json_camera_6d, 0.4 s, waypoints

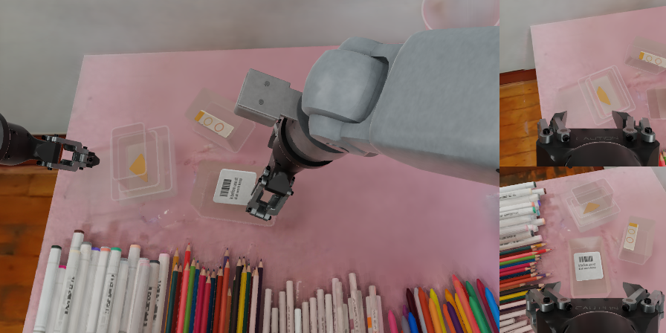R 13 15 863, -27 25 93, 31 -89 33, 92. L -237 -12 896, 31 10 95, 94 16 -32, 68. Camera 871, -23 -39 -89
{"right": {"position": [0.013, 0.015, 0.863], "rotation": [-0.911, -0.379, -0.165, 0.310, -0.890, 0.335], "gripper": 0.092}, "left": {"position": [-0.237, -0.012, 0.896], "rotation": [0.179, -0.983, 0.046, 0.935, 0.156, -0.318], "gripper": 0.068}}

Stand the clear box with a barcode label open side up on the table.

{"right": {"position": [-0.005, 0.022, 0.889], "rotation": [-0.936, -0.292, -0.194, 0.215, -0.915, 0.341], "gripper": 0.093}, "left": {"position": [-0.258, -0.004, 0.890], "rotation": [0.250, -0.968, 0.008, 0.909, 0.232, -0.347], "gripper": 0.068}}
